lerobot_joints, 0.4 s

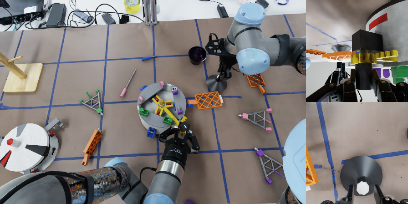R joints 86 -66 97 -123 -89 -86, 618 -282 83, 0 0 -100, 99 -14 0, 35. L joints -139 -123 -131 45 113 168, 381 -98 127, 83 -34 -44, 37 93 0, 27. Camera 171 -8 803, 42 2 -91, -4 -100 -4
{"right_j1.pos": 85.7, "right_j2.pos": -65.5, "right_j3.pos": 97.4, "right_j4.pos": -123.3, "right_j5.pos": -89.4, "right_j6.pos": -86.4, "right_grip.pos": 40, "left_j1.pos": -139.0, "left_j2.pos": -123.2, "left_j3.pos": -131.0, "left_j4.pos": 45.4, "left_j5.pos": 112.7, "left_j6.pos": 167.5, "left_grip.pos": 31}

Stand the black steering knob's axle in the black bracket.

{"right_j1.pos": 85.7, "right_j2.pos": -65.5, "right_j3.pos": 97.4, "right_j4.pos": -123.3, "right_j5.pos": -89.4, "right_j6.pos": -86.4, "right_grip.pos": 40, "left_j1.pos": -138.9, "left_j2.pos": -124.1, "left_j3.pos": -131.0, "left_j4.pos": 45.8, "left_j5.pos": 112.5, "left_j6.pos": 167.3, "left_grip.pos": 0}
